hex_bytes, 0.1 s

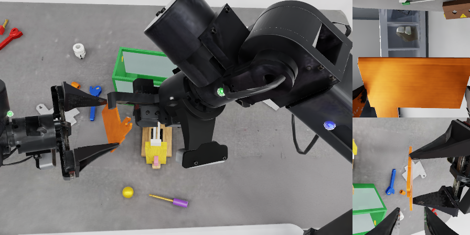R -27 378 202, -53 83 17, -84 -48 -25, 19. L -97 464 227, 92 26 29, -30 -2 95, 85. Camera 704, 5 89 46, 100 -5 0

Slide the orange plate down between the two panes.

800800800800800800D4D8008008008008008009D8
